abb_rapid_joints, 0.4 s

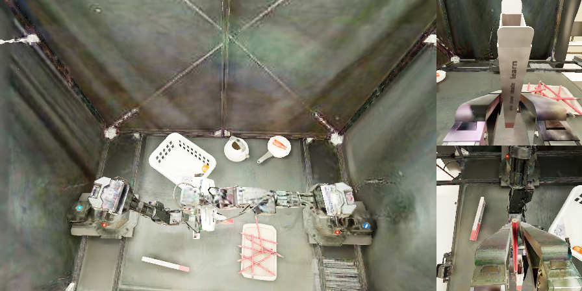R joints 4 15 -36 -2 63 2, -43 108 389, -2 73 -69, 100 4 1, 5. L joints -8 16 53 -11 -68 4, -22 4 142, 4 -100 -5, -100 -4 0, 16. Camera -224 2 1234, 44 1 -90, 3 -100 0
T_ROB_R: MoveAbsJ [4.2,15.1,-36.1,-2.3,63.2,2.1], vmax, fine, tool0;
T_ROB_R: g_MoveTo 5.4;
T_ROB_L: MoveAbsJ [-7.9,16.3,53.1,-10.8,-67.9,3.8], vmax, fine, tool0;
T_ROB_L: g_MoveTo 15.7;

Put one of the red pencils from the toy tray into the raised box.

T_ROB_R: MoveAbsJ [2.7,14.0,-32.9,-1.1,59.7,1.1], vmax, fine, tool0;
T_ROB_R: g_MoveTo 0.0;
T_ROB_L: g_MoveTo 0.2;
